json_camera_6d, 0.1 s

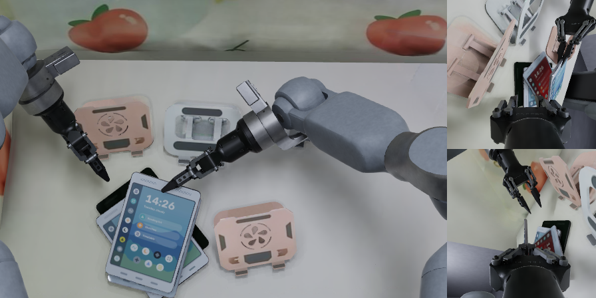R -106 72 1189, -84 53 11, 8 -9 99, 7. L -230 45 1225, 45 71 55, 44 35 -82, 39. Camera 1256, 0 -30 -95
{"right": {"position": [-0.106, 0.072, 1.189], "rotation": [-0.531, -0.847, -0.029, 0.081, -0.085, 0.993], "gripper": 0.007}, "left": {"position": [-0.230, 0.045, 1.225], "rotation": [0.777, -0.609, 0.157, 0.444, 0.354, -0.823], "gripper": 0.039}}

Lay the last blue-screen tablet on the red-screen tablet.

{"right": {"position": [-0.110, 0.076, 1.191], "rotation": [-0.552, -0.834, -0.010, 0.097, -0.076, 0.992], "gripper": 0.000}, "left": {"position": [-0.230, 0.045, 1.225], "rotation": [0.777, -0.610, 0.157, 0.444, 0.353, -0.823], "gripper": 0.040}}
